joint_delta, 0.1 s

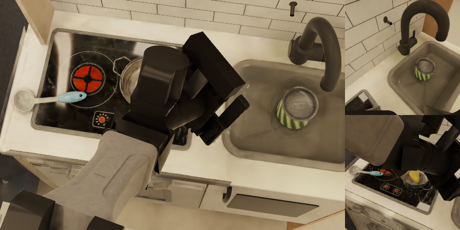R joints -12 96 42 16 27 21, 376 -142 80, 59 -59 -56, -71 -70 -1, 74. Camera 98 -115 876, 29 4 -96, 14 -99 0

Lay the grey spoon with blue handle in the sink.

R561461534326607618499
